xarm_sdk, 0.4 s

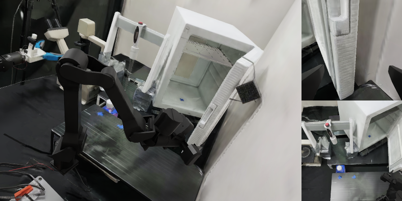R 284 -305 157, 82 -52 -23, -54 -84 -1, 85. Camera -313 -328 616, 79 29 -54, 50 -82 28
arm.set_servo_cartesian([284.2, -305.5, 156.5, -176.5, -76.6, -35.7])
arm.set_gripper_position(836)

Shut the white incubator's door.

arm.set_servo_cartesian([308.3, -303.2, 156.9, -176.9, -76.6, -32.7])
arm.set_gripper_position(850)
